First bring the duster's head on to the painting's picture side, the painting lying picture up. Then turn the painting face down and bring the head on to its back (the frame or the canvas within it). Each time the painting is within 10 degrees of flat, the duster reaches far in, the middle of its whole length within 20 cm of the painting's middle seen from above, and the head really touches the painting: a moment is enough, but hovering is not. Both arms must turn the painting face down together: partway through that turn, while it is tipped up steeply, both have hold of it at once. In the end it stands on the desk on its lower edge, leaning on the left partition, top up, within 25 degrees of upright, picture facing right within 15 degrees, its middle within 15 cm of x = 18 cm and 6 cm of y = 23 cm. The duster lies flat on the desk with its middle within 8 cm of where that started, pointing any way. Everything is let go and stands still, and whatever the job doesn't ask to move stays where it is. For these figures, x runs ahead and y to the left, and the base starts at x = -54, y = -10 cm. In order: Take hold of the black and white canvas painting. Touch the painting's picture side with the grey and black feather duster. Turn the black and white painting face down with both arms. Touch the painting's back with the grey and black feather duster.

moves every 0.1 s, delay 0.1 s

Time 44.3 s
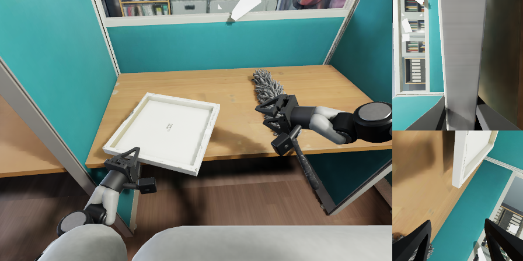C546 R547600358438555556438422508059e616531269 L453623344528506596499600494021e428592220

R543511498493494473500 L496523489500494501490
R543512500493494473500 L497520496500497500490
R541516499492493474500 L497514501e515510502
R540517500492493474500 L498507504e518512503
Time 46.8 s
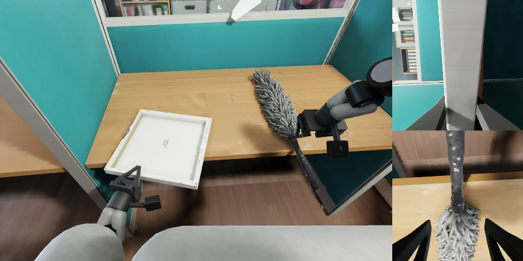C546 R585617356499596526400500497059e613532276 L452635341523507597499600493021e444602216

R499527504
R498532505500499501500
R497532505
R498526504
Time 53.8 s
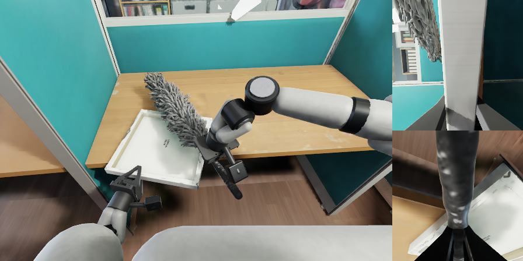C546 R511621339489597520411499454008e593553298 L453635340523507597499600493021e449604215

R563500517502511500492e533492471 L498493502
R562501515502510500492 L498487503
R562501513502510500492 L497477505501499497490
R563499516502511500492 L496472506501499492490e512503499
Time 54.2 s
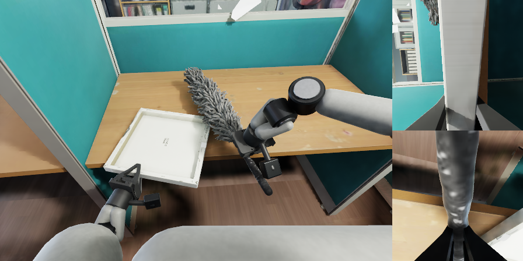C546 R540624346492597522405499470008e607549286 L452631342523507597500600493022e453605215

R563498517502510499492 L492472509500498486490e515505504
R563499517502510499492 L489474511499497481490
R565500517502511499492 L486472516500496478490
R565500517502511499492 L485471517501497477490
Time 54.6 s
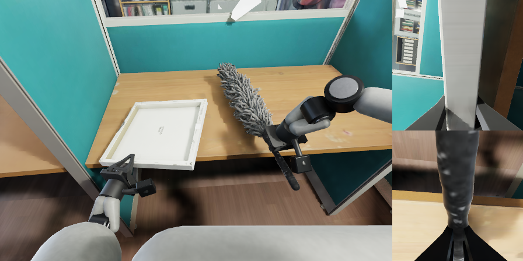C546 R564624351494597524401498484008e613544279 L448622346521504598525596491022e456607217

R556502516502509499492e507500490 L484473517501496476490
R547505515501508499492e505505494 L482476517500496475490e511507515
R529512511500505500492 L482478517499496475490e513507516
R516517508500503500492 L482478517499495475490
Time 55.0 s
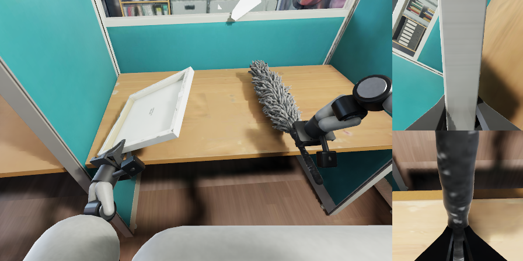C546 R583627356499597525400500494008e615544276 L444614351518498598553584492022e459609222

R502514510 L483482516499495475490
R498512511501500501492 L486485516500496475490
R498506511 L486490516500497475490
R498503509 L487494516500497474490
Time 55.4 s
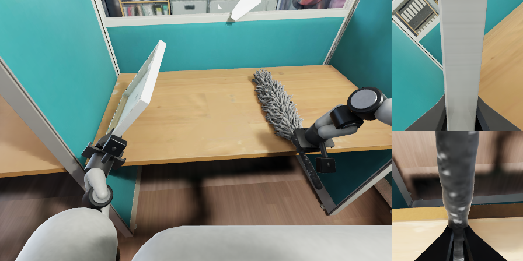C546 R585635357499597523400500496008e614550277 L437608358510495599579561495022e463612227

R498497505501500501540 L487497515499497474490
R498493503501500500540 L488497515500497474490
R500480499501500500538 L489496515500497474490
R500467497501500500518 L489496516499497474490
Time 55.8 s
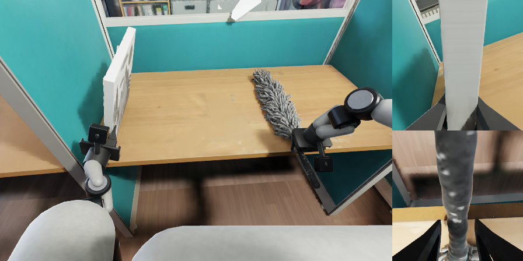C546 R585635357498597523400499496049e614549277 L430608364502494600597524500022e468614236

R502455496502500499506 L490495515500497475490
R502451495 L489494515501497476490
R501461496 L488499512500498479490
R502471499 L487502509500498482490
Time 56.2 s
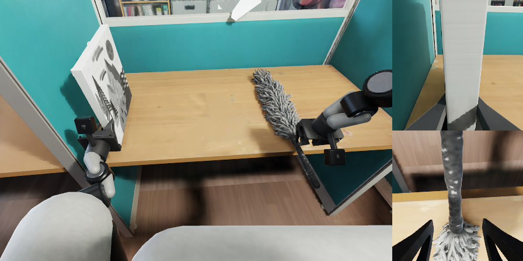C546 R585621354498597523400499497054e616540274 L427608369496495600600494503022e472615242

R500485500 L488505505501500487490
R499493500 L489508503501501490490
R499495501 L490508500501500492490
R499495502 L493506501501500493490
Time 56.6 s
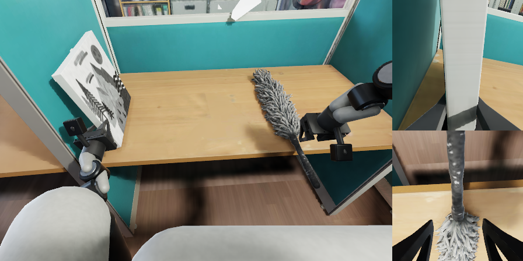C546 R585617354499597524400500497054e616537273 L422611370494496600597477505021e474615247

R498495502 L495504501501501494490
R498495502 L495503500501501495490
R498495502 L497503500500501496490
R498495502 L499501500500501497490
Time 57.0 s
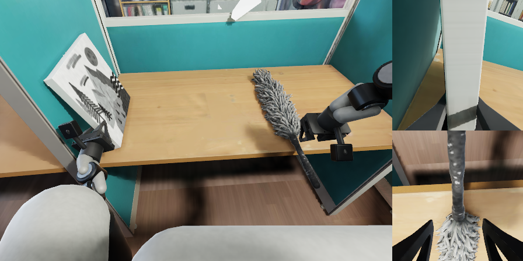C546 R586617354499597524400500497054e616537273 L419612370494494600595471504021e474614249

R498495502
R498495502
R499496501
R499497501
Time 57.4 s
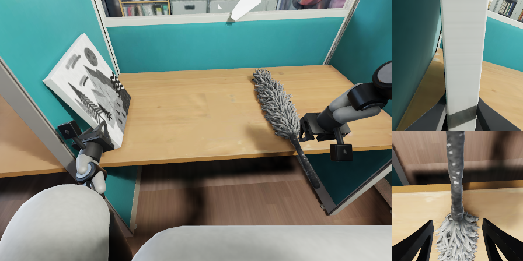C546 R585617354499597524400500496054e616537273 L419612370494494600595470504021e474614249

R500497501
R500497502
R500497502
R499498501
R499498501
R500498501
R500497502
R499497502
R499498501
R500498501
R500497502
R500497502
R499498501
R499498501
R499497501
R500497502
R500497502
R500498501
R500498501
R500498502
R500498502
R500498501 L500500500500500500528
R500498501 L500500500500500500528
R500498502 L500499500500500500524
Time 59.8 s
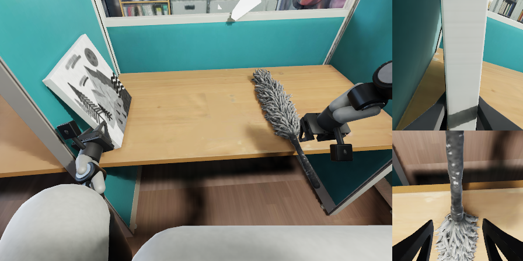C546 R585617354499597524400500496054e616536273 L419613370494494600595469504033e474614249

R500497502 L501498501500500500506
R500498501 L501498501
R500498501 L501497501
R500497502 L501497501
R500497502 L501497501
R500498502 L501497501
R500498501 L501497499501500501500
R500498501 L501498498
R500498502 L502499491500500505500
R500498502 L502499485500500508500
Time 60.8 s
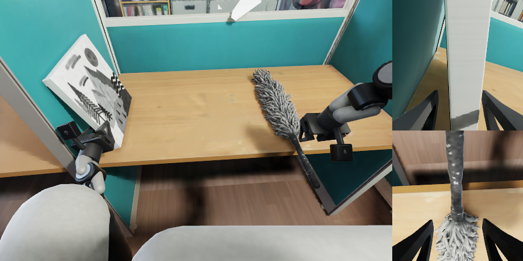C546 R585617354499597524400500496054e616536273 L419613370494494600595469504048e474614248

R500498501 L504500475499500510500
R500498501 L506502470499500511500
R500498502 L507499468499500510500
R500498502 L508499468498500509500
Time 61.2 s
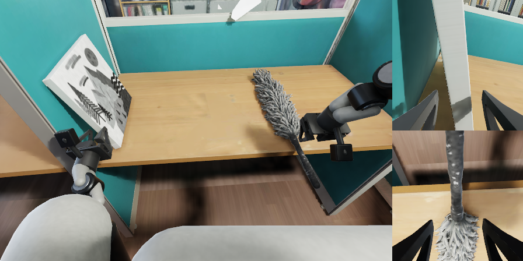C546 R585617354499597524400500496054e616536273 L420612359493493600598482505048e476614239

R500498502 L507497476499500507500
R500498501 L506499483500501504500
R500498501 L504499492
R499498501 L503499496
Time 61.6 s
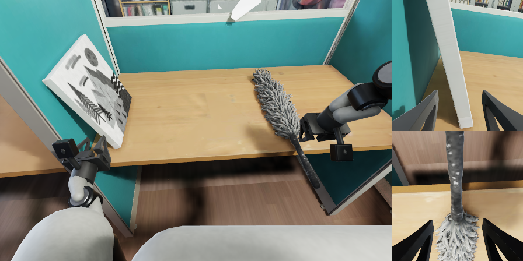C546 R585617354499597524400500496054e616536273 L422612352493494600599487506048e478614232

R500498501 L502498499
R500498502 L502498499
R500498502 L502498499
R500498501 L502498499
R500498501 L502498499
R500498501 L502498499
R500498501
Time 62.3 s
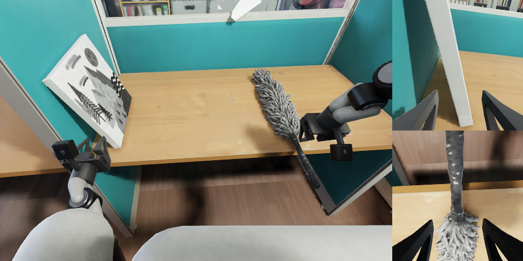C546 R585617354499597524400500496054e616536273 L422611352494493600599488505048e478614232

R500498501
R500498502
R500498501
R500498501
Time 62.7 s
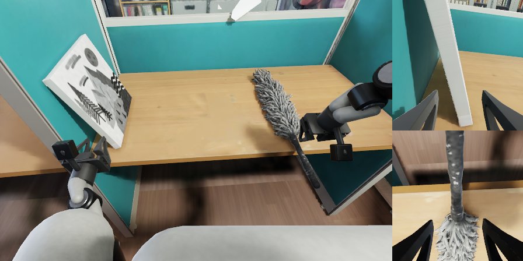C546 R585617354499597524400500496054e616536273 L422611352494493600599488505048e478614231

R500498501
R500498501
R500498502
R500498501
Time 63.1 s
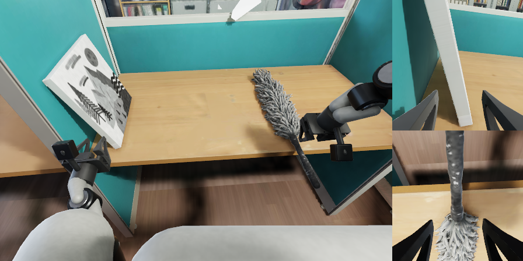C546 R585617354499597524400500496054e616536273 L422611352494493600599488505048e478614231

R500498501
R500498501
R500498501
R500498501
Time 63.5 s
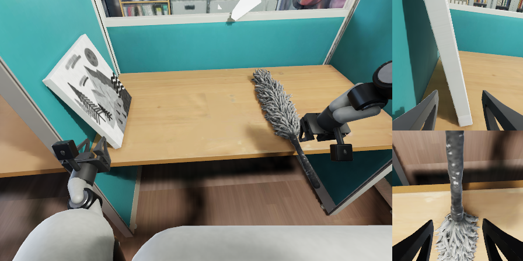C546 R585617354499597524400500496054e616536273 L422611352494493600599488505048e478614231

R500498501
R500498501
R500498501
R500498501
done
